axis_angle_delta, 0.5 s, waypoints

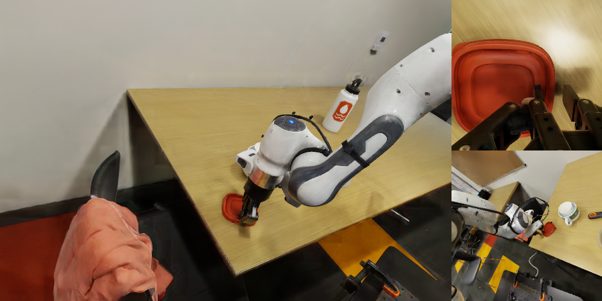R 525 34 24, 0 0 -100, -68 73 0, 26. Camera 278 624 683, 45 -68 -58, -67 -68 28

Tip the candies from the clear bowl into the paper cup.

position: -0.2 0.0 0.1; rotation: 0.41 0.91 -0.10 0.1; gripper: 2.6
